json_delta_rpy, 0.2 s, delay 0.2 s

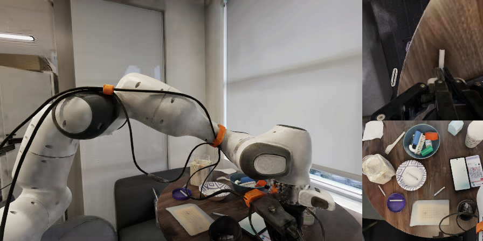R 584 -285 17, -2 1 -100, 19 98 1, 6. Camera 163 -556 411, 44 90 -7, 90 -44 -2

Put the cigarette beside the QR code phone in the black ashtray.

{"arm": {"position": {"x": -25.4, "y": 37.4, "z": 15.7}, "rotation": {"roll": -0.1, "pitch": -0.2, "yaw": -14.4}, "grip": 0.00}}
